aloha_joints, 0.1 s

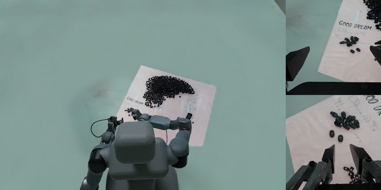R joints -21 68 -59 79 69 -26 26, 472 66 97, 45 37 -82, 64 -77 0, 28. L joints 93 -69 -26 -116 -17 29 -5, 415 218 228, 80 -11 -59, -15 -99 -1, 101. Camera -85 -37 1595, 47 0 -88, -4 -100 -2
[1.620, -1.207, -0.452, -2.023, -0.302, 0.500, -0.090, 1.00, -0.374, 1.182, -1.033, 1.383, 1.197, -0.445, 0.460, 0.28]

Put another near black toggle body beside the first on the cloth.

done
